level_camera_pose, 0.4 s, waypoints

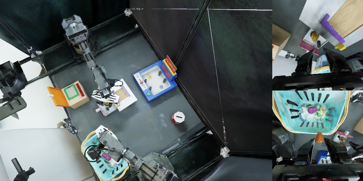R -120 997 45, -2 100 1, -70 -1 72, 33. L -177 1093 247, -5 98 -19, 97 0 -23, 32. Camera 1193, 0 95 30, 100 0 0
R470749261498600501430499572033 L456773312495598481597500477032

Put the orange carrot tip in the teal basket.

R463754250500600500429500571026 L456772311496598480598500478033
